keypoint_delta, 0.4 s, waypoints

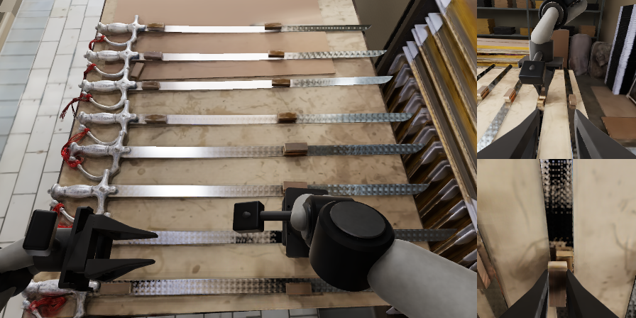R 102 520 116, -2 100 -1, 6 1 100, 15. L -121 415 76, 100 -2 1, 1 -1 -100, 31. Camera 552, 0 89 45, 100 0 0

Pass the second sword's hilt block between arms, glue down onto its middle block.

R501498500498501510497500499 L500500500500500495500500504
